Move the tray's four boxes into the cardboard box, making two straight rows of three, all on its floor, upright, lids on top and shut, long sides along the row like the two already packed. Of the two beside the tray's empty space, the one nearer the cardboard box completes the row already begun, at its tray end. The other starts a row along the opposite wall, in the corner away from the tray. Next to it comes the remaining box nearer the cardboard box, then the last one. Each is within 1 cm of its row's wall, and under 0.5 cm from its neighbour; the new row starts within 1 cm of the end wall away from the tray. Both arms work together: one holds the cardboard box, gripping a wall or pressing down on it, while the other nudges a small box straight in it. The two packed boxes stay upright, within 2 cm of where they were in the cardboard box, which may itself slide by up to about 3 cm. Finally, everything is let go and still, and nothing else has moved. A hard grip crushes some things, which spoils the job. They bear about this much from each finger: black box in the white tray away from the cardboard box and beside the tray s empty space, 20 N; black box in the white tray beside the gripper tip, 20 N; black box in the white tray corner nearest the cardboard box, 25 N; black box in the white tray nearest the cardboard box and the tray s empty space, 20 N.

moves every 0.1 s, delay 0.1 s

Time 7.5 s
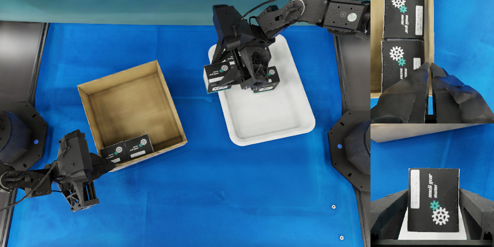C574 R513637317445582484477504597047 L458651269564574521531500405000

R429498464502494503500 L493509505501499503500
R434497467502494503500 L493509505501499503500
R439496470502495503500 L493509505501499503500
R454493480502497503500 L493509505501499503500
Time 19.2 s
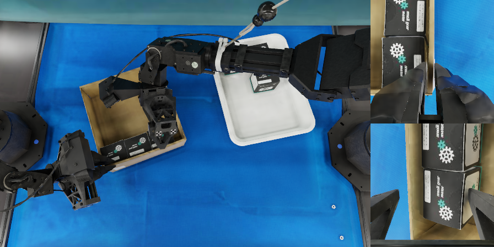C574 R483654286493581442471554579069 L457653270562575523533502406007

hold
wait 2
R497499511499503503500
R493499522497505507500
R492497528497505508500
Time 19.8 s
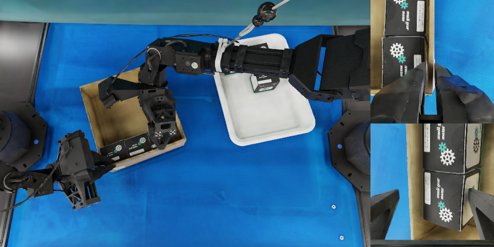C574 R482654286491581442471554579069 L457653270562575523533502406007

R494496531497506507500
R496486522498504505500
R497476511499502503500
R504467507502502504500
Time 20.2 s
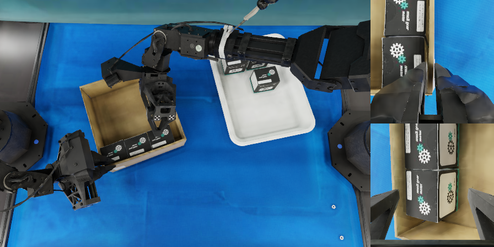C574 R480652293483578440472555579069 L457653270562575523533502406007

R511459509504503506500
R533465518509506512500
R552478526513509517500
R566489535516512520500
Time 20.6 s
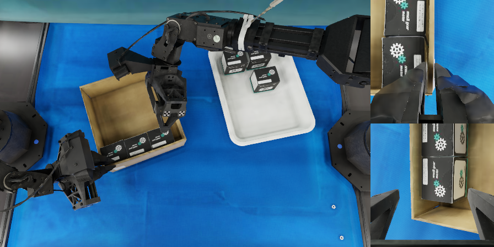C574 R486643295476580445470548582069 L457653270562575523533502406007

R574494537517513520500
R576497535517513520495
R577499533517514520495
R575502532515513518500
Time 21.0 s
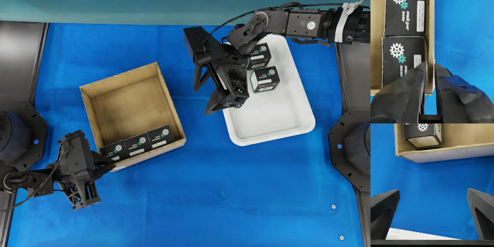C574 R511641306449579466472522593066 L457653270562575523533502406007

R575505532513513516500
R570509532508510511500
R565513532504508506500
R560516530500505502500
